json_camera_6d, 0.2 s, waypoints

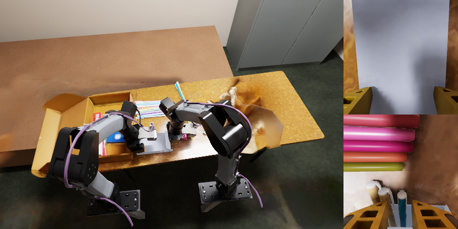R 8 116 909, -11 57 81, 18 82 -55, 20. L -137 130 882, 33 49 81, 9 84 -54, 60. Camera 854, -2 -53 -85
{"right": {"position": [0.008, 0.116, 0.909], "rotation": [0.977, -0.087, 0.197, 0.183, 0.817, -0.547], "gripper": 0.020}, "left": {"position": [-0.137, 0.130, 0.882], "rotation": [0.938, -0.251, -0.237, 0.088, 0.836, -0.541], "gripper": 0.060}}

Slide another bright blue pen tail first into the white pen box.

{"right": {"position": [0.004, 0.111, 0.908], "rotation": [0.975, -0.085, 0.203, 0.183, 0.825, -0.535], "gripper": 0.019}, "left": {"position": [-0.139, 0.134, 0.884], "rotation": [0.941, -0.250, -0.227, 0.092, 0.837, -0.539], "gripper": 0.060}}
